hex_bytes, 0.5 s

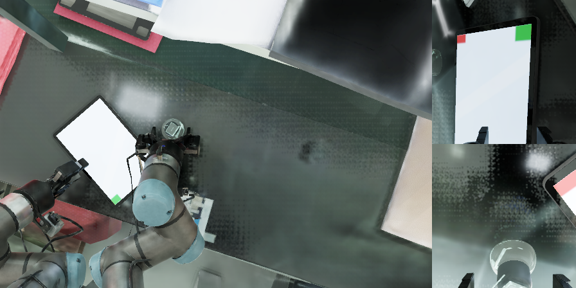R -112 1085 76, 2 86 50, -100 1 2, 79. L -338 1092 -16, 46 77 45, -55 64 -54, 53. Camera 1129, 0 100 4, 100 0 0

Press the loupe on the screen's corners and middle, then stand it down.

7A07FD6CF8008008001567FE7656CC800800800332
